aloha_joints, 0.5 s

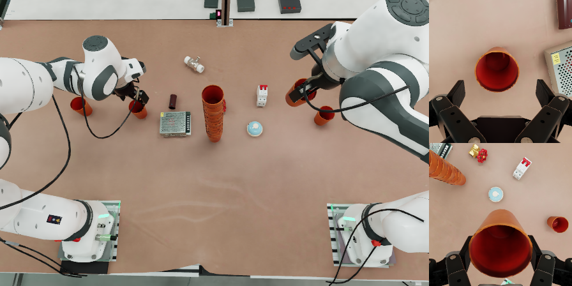R joints 24 -29 16 -131 9 114 2, 336 -211 412, 16 15 -97, 56 -83 -4, 69. L joints -9 5 -8 -140 0 145 -1, 460 377 120, 0 -1 -100, -30 -95 1, 88. Camera -39 29 1061, 32 2 -95, 1 -100 -1
[-0.159, 0.080, -0.135, -2.448, 0.007, 2.523, -0.024, 1.00, 0.414, -0.514, 0.287, -2.288, 0.162, 1.996, 0.026, 0.78]

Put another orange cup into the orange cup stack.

[-0.159, 0.144, -0.125, -2.445, 0.033, 2.575, -0.047, 1.00, 0.475, -0.101, 0.451, -1.747, 0.047, 1.883, -0.006, 0.33]
